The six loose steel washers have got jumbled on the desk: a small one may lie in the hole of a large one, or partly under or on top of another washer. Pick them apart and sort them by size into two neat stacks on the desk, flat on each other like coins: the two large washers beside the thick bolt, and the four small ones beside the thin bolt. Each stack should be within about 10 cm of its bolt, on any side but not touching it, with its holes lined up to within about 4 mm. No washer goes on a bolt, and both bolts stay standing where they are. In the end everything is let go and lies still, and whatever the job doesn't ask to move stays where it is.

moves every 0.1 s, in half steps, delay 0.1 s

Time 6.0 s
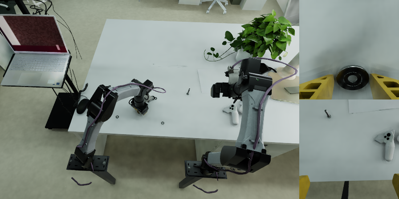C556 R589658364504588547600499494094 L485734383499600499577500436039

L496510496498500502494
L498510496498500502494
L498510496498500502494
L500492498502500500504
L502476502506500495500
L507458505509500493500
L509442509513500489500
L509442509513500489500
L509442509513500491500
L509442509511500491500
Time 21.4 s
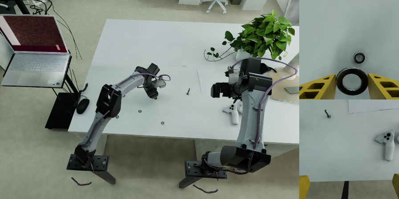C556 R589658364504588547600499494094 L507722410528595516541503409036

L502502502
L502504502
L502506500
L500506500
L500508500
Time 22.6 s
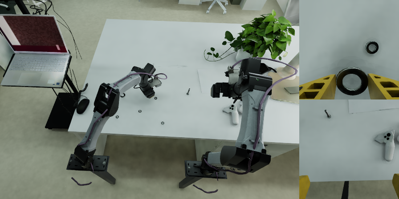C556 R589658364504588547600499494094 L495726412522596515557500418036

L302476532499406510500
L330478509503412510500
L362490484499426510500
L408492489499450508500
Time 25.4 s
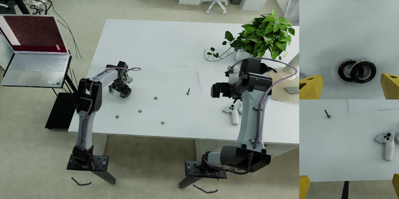C556 R589658364504588547600499494094 L455729416504599512585504447068

L505542489488504499500
L505538491490504499500
L503534494490504499500
L503536494490504499500
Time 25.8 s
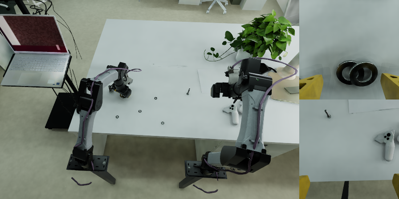C556 R589658364504588547600499494094 L455730415503599511584503447068

L503534494490504497500
L503530492490504499500
L504514496494502499500
L502508496
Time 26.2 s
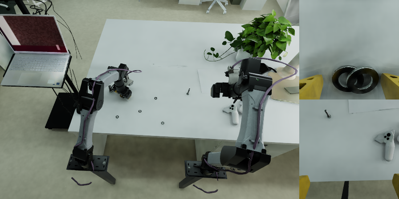C556 R589658364504588547600499494094 L456733415504600508584501445067

L500508496
L500508496
L500508496
L500508496
L500508496
L500508496
L500506496
L500508496
L500506496
L500506496498500500478
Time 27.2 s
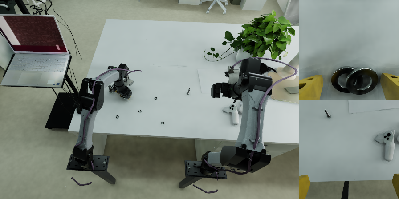C556 R589658364504588547600499494094 L456734415504600507583501445067

L500506496498500500478
L498506496500500502489
L498506496
L496506496
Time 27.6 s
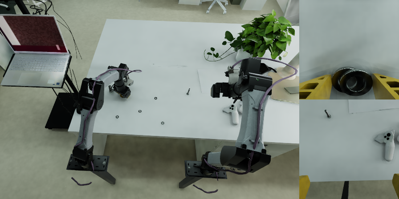C556 R589658364504588547600499494094 L456734415505600507583500445046

L496506496
L496506496
L496506496
L496506496
L496506496
L496506496
L496506496
L496506496
L496506496
L496506496
L496506496
L496506496
L496506496
L496506496
L496506496500500502487
L496506496500500502487
L496506496498500502492
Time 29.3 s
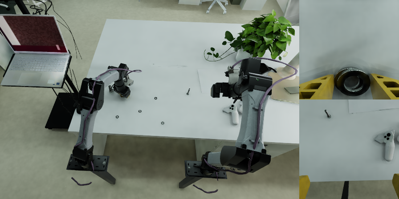C556 R589658364504588547600499494094 L456734415505600507583500445041

L496506496
L496506496
L496506496
L496506496498500502514
L495506494498500502507
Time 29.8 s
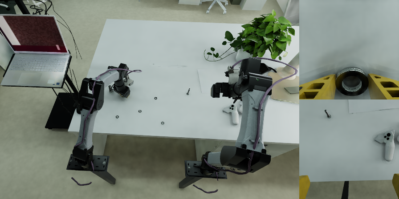C556 R589658364504588547600499494094 L457734415505600507583499445039

L494506497
L488506501
L492506499
L492506499
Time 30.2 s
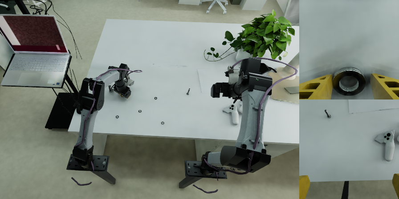C556 R589658364504588547600499494094 L457734414505600507583500444044

L492506499
L492488499
L492472499
L492448499500498502507
L492424499500498502507
L494400503
L497382512508500499500
L499398512508500497500
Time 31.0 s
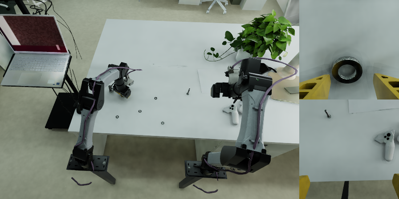C556 R589658364504588547600499494094 L456731413504600502583498444050

L497422506508498497500
L494440503508498499500
L497444506510498499500
L497444510510500497500
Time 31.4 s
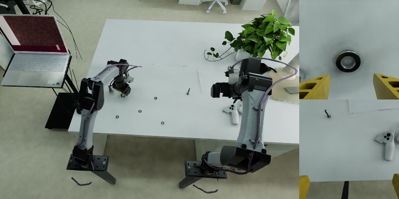C556 R589658364504588547600499494094 L456725413503600502583498445050

L499444510512500497500
L499446514512500497500
L501450514512500497500
L503458512512500497500
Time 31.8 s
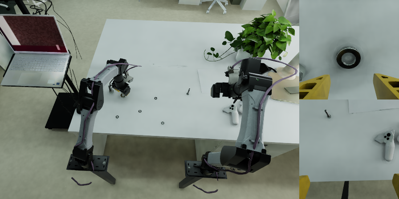C556 R589658364504588547600499494094 L456723413503600502583498445050

L503472508508500497500
L500490502
L500506500
L500512500
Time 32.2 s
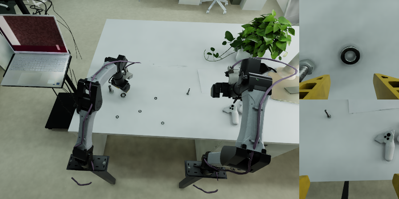C556 R589658364504588547600499494094 L456717414505600507583500445050

L500512500
L500510500
L500510500
L500510500
L500510500
L500510500
L500510500
L492502499500498500500
L471482495502490500500
L440452488506478499500
L409416475512466497500
L384370464521456494500
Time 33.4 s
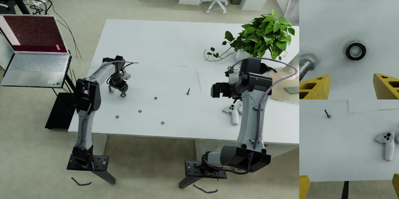C556 R589658364504588547600499494094 L451717413504600505586499449050

L372344449529448493500
L370348431532444495500
L378372412528442495500
L389402401524444496500
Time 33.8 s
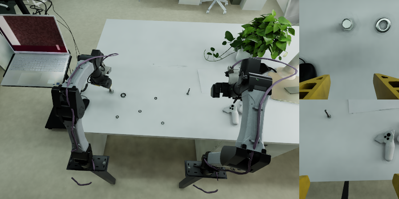C556 R589658364504588547600499494094 L429695405504598519597501474050

L405424399520448496500
L424442405518454496500
L446456423514462499500
L468474445510474499500
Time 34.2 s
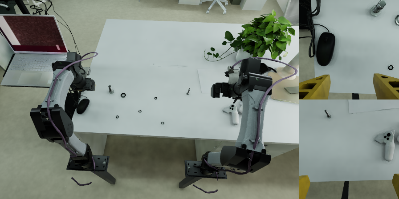C556 R589658364504588547600499494094 L413683389499595530600501501050

L487488471506486499500
L496498484502492500500
L499498492
L499496492
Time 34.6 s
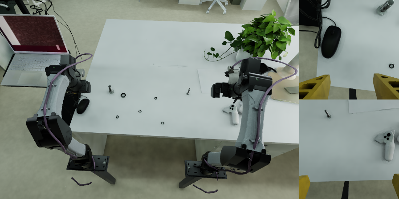C556 R589658364504588547600499494094 L410681385497595532600500508050

L499496492
L499496492
L499496494
L502494496
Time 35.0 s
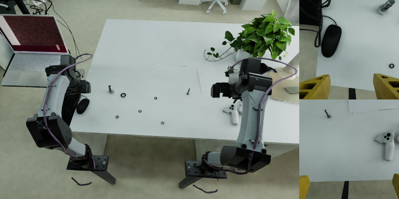C556 R589658364504588547600499494094 L410681384497595532600500510050

L502496498
hold
hold
hold
